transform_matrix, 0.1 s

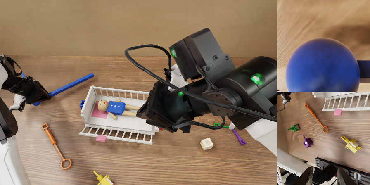R 238 7 313, 18 64 -74, -14 -73 -67, 26. L 482 427 38, 30 -36 -88, 78 63 1, 14. Camera 7 -5 703, 60 6 -80, 5 -100 -4
right matrix: 0.975 -0.138 0.176 0.238 -0.220 -0.732 0.645 0.007 0.040 -0.667 -0.744 0.313; gripper: 0.026
left matrix: -0.550 0.779 0.301 0.482 0.692 0.627 -0.359 0.427 -0.468 0.011 -0.884 0.038; gripper: 0.014

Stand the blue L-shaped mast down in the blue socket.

right matrix: 0.975 -0.113 0.193 0.239 -0.210 -0.757 0.619 0.016 0.076 -0.644 -0.761 0.299
left matrix: -0.500 0.801 0.331 0.482 0.736 0.594 -0.325 0.422 -0.457 0.081 -0.886 0.086; gripper: 0.000
